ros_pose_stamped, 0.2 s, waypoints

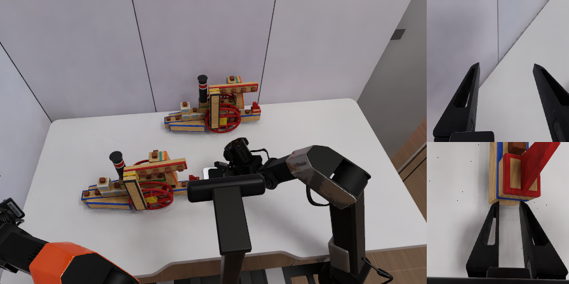R 286 23 40, 22 75 -62, 94 0 33, 19. L 180 517 201, 68 51 -53, 60 -80 -1, 51. Camera -175 45 830, 62 -7 -78, -11 -99 0
right_pose: {position: {x: 0.2857, y: 0.0230, z: 0.0398}, orientation: {x: -0.588, y: -0.683, z: -0.395, w: 0.178}}
right_gripper: {position: 0.0190}
left_pose: {position: {x: 0.1804, y: 0.5169, z: 0.2005}, orientation: {x: -0.830, y: -0.274, z: -0.459, w: 0.157}}
left_gripper: {position: 0.0514}

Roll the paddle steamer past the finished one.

right_pose: {position: {x: 0.2876, y: 0.0221, z: 0.0390}, orientation: {x: -0.591, y: -0.682, z: -0.394, w: 0.174}}
right_gripper: {position: 0.0183}
left_pose: {position: {x: 0.1803, y: 0.5169, z: 0.2004}, orientation: {x: -0.830, y: -0.274, z: -0.459, w: 0.157}}
left_gripper: {position: 0.0510}
